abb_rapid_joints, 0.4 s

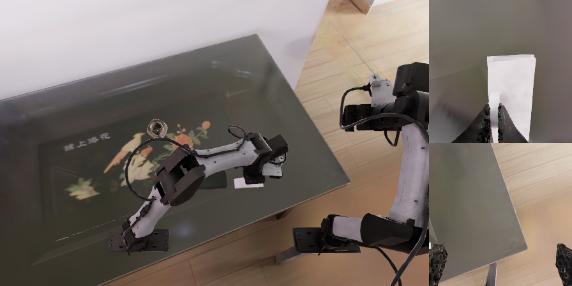R joints -13 76 100 -85 -6 -12, 273 -352 309, 48 1 -88, 1 -100 -1, 94. L joints -62 128 103 -61 -1 26, 214 -77 29, 4 -4 -100, -100 -4 -3, 8. Camera -127 43 932, 47 1 -88, 0 -100 -2
T_ROB_R: MoveAbsJ [-13.1,76.4,99.6,-85.1,-6.3,-11.9], vmax, fine, tool0;
T_ROB_R: g_MoveTo 94.0;
T_ROB_L: MoveAbsJ [-61.6,128.2,102.6,-61.2,-0.6,25.6], vmax, fine, tool0;
T_ROB_L: g_MoveTo 8.4;

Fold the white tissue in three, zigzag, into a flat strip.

T_ROB_L: MoveAbsJ [-61.9,128.0,104.6,-63.6,-0.9,25.4], vmax, fine, tool0;
T_ROB_L: g_MoveTo 49.0;
